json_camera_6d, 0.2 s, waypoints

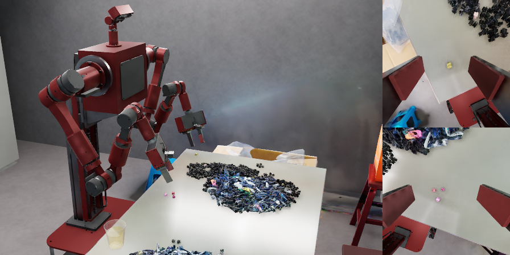R -87 180 1639, 42 85 32, 0 35 -94, 92. L 30 73 2075, 29 96 3, -70 23 -67, 63. Camera 849, 0 -94 -34
{"right": {"position": [-0.087, 0.180, 1.639], "rotation": [0.907, -0.394, -0.149, -0.002, 0.349, -0.937], "gripper": 0.092}, "left": {"position": [0.030, 0.073, 2.075], "rotation": [0.651, -0.172, -0.739, -0.702, 0.234, -0.673], "gripper": 0.063}}

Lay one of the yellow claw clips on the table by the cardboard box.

{"right": {"position": [-0.087, 0.180, 1.639], "rotation": [0.907, -0.394, -0.149, -0.003, 0.349, -0.937], "gripper": 0.091}, "left": {"position": [0.036, 0.033, 2.084], "rotation": [0.647, -0.179, -0.741, -0.703, 0.237, -0.671], "gripper": 0.092}}
